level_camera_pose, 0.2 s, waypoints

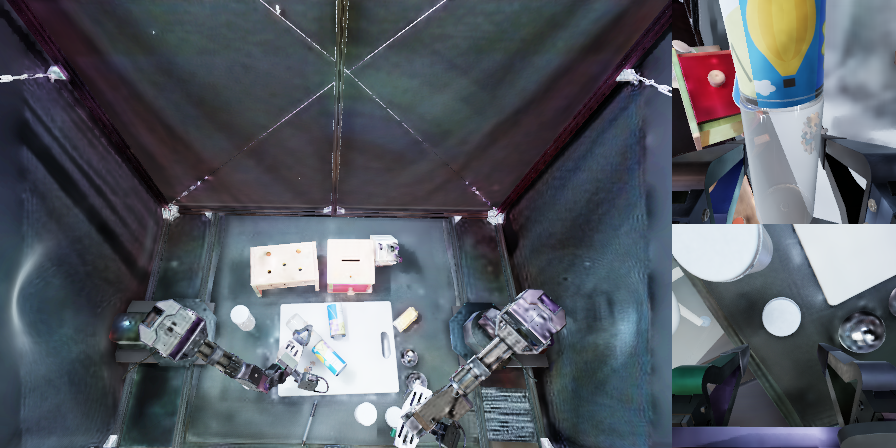R 208 1140 -2, -1 100 -1, 46 2 89, 63. L -59 1185 225, 51 53 68, -37 85 -38, 45. Camera 1237, 2 89 45, 100 -2 0
R552785250499600499546502589063 L485796306551553568463585462045

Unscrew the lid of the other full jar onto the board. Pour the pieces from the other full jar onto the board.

R552785249499600499546502589063 L486796306552553568464585461000
